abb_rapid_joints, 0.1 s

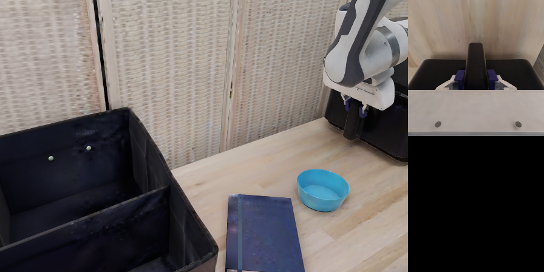R joints -8 21 -27 -132 -21 159 124, 446 -333 125, -1 -33 -94, 100 -4 0, 33. Camera -88 508 551, 73 -47 -50, -54 -84 2
MoveAbsJ [-7.8,20.5,-26.8,-132.5,-21.0,159.1,124.4], vmax, fine, tool0;
g_MoveTo 32.9;

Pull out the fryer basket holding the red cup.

MoveAbsJ [-7.3,19.4,-27.0,-133.2,-21.4,158.5,124.8], vmax, fine, tool0;
g_MoveTo 0.0;
